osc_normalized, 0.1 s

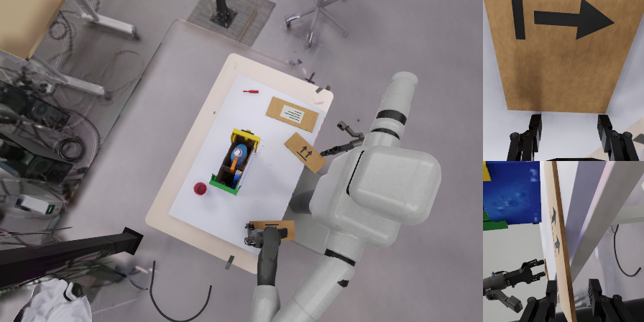R 57 -224 2, 76 62 -19, -15 -11 -98, 31. L 238 278 17, 22 13 -97, -49 87 0, 55. Camera 313 192 1240, 8 -17 -98, -91 -42 0

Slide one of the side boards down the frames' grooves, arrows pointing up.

[0.034, 0.022, -0.004, 0.007, -0.014, -0.007, 0.17, 0.000, 0.000, 0.000, 0.000, 0.000, 0.000, -0.54]
